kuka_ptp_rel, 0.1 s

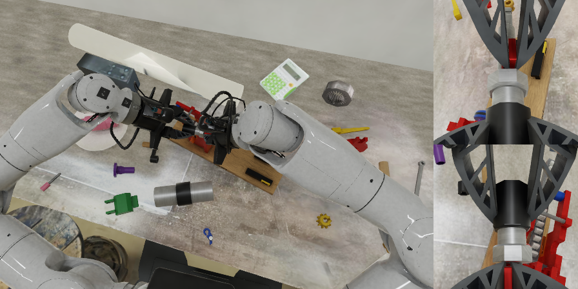R joints 28 -55 -10 -102 70 47 37, 414 61 270, 22 55 -81, 97 0 26, 4. L joints -19 -21 7 -105 -53 22 -60, 421 118 255, 19 -71 -68, -97 0 -26, 26. Camera 105 -29 965, 38 9 -92, 23 -97 0

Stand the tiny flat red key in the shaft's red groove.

R: PTP_REL {A1 0.02, A2 -0.02, A3 0.01, A4 -0.08, A5 0.14, A6 0.04, A7 -0.21}
R: GRIP(0.0)
L: PTP_REL {A1 0.00, A2 0.00, A3 -0.03, A4 0.00, A5 -0.05, A6 0.00, A7 0.00}
L: GRIP(0.0)
